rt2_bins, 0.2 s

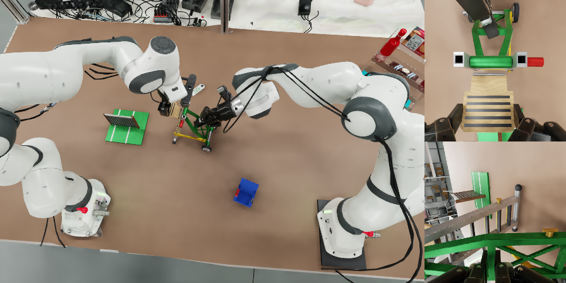R 327 90 132, -27 85 -46, -5 -49 -87, 11. L 345 202 229, 1 9 -100, -99 14 1, 69. Camera -186 -4 1162, 39 2 -92, 8 -100 1

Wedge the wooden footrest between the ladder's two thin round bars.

0 128 128 128 128 128 128 254 128 128 128 128 128 128 172
